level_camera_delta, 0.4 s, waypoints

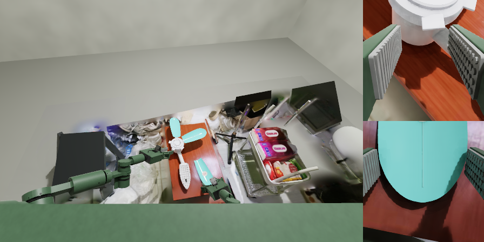R 173 984 297, -10 86 49, 92 -11 38, 70. L -77 910 469, 53 67 52, 81 -22 -54, 40. Base. Camera 1010, 0 79 62, 100 0 0

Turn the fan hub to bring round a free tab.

R495507514500500500513 L500500500500500500502 B500500500
